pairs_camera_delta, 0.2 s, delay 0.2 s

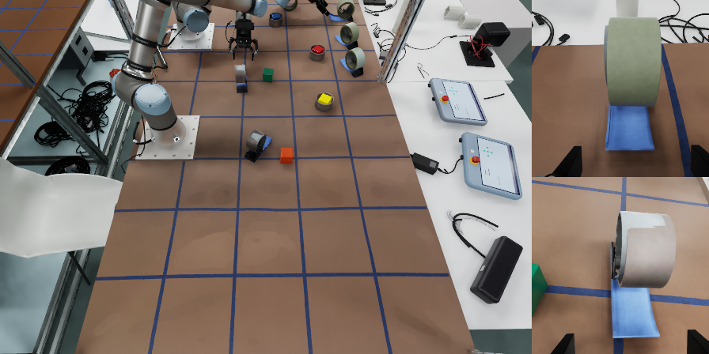R -115 -593 1414, -4 95 30, -99 0 -14, 88. L 374 -997 1660, 76 32 57, 1 87 -50, 88. Camera 989, -1 -50 -86

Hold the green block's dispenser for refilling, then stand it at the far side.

R: position x=-17 y=+13 z=+17 rotation rx=-5.5 ry=+6.1 rz=-5.2 grip=+1 | L: position x=+0 y=+0 z=+0
